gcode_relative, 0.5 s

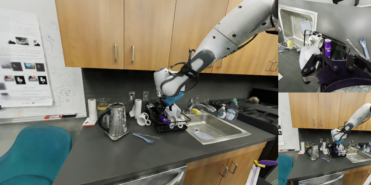R 532 -93 195, -1 -37 -93, 7 93 -37, 69. Camera 135 445 509, 80 -54 -25, -55 -83 4

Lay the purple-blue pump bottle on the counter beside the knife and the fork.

G91 G1 X1.3 Y-1.2 Z-1.2 A0.0 B0.0 C0.0 S69.6
